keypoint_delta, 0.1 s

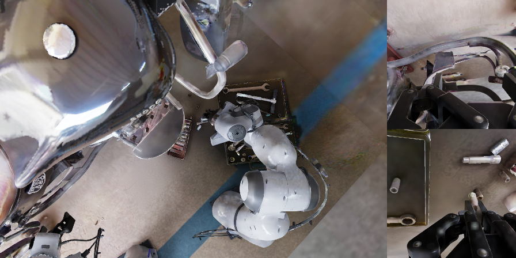R 94 1335 209, -24 90 37, -95 -14 -28, 12. L -473 1031 -230, -24 88 40, -86 0 -51, 89. Camera 1399, 1 100 10, 100 -1 0

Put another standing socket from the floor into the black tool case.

R542495487498498502521505505 L500500500496500498504500502
